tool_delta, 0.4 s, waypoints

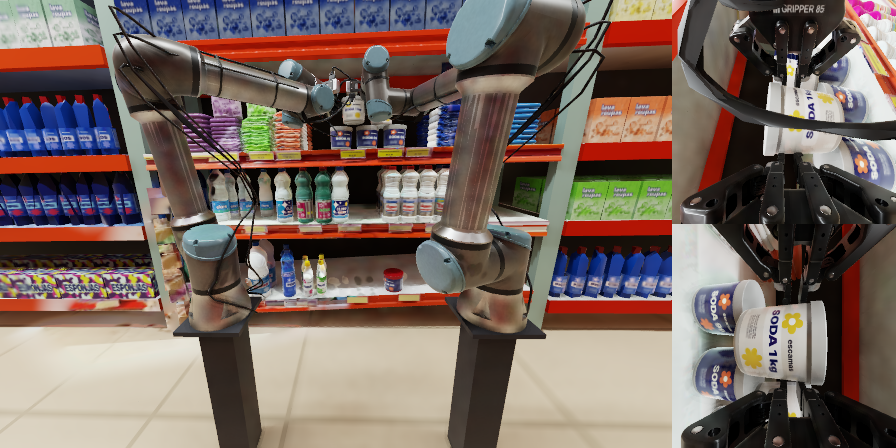R 136 -222 1102, 4 21 98, 3 -98 21, 16. L 20 -225 1120, 53 19 82, -2 98 -21, 15. Camera 277, -1 25 97, 100 2 0

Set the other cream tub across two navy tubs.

R504507526500501500499 L490495523500501500501
